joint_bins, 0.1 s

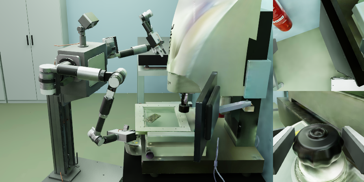R joints -4 95 -86 -106 -62 84 151, 399 -138 -28, 32 93 -20, 94 -30 16, 46. L joints -9 44 -44 -114 97 -118 121, 416 408 332, 57 -1 -82, 0 -100 1, 82. Camera 995 -1738 857, -32 88 -34, 94 34 0

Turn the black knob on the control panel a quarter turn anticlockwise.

128 128 128 128 127 128 129 213 128 128 128 128 128 128 128 255
